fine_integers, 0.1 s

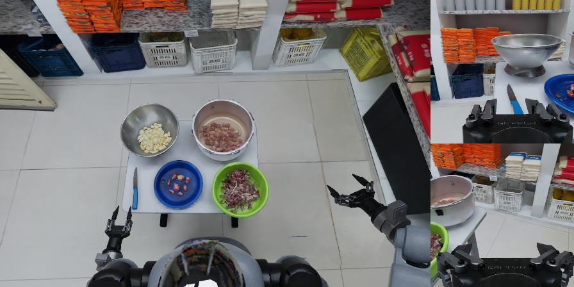R 301 -471 410, 77 30 -57, 36 -93 0, 102. L 251 344 202, 96 -6 -28, -6 -100 0, 47. Camera 57 -15 1344, 38 -2 -92, -2 -100 1
30053,-47058,40973,-25941,-4819,-13649,10180,25096,34430,20181,24805,-748,18606,4743

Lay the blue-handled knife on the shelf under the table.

30053,-47058,40973,-25941,-4819,-13649,10180,25317,34074,19057,24839,-524,18768,4626
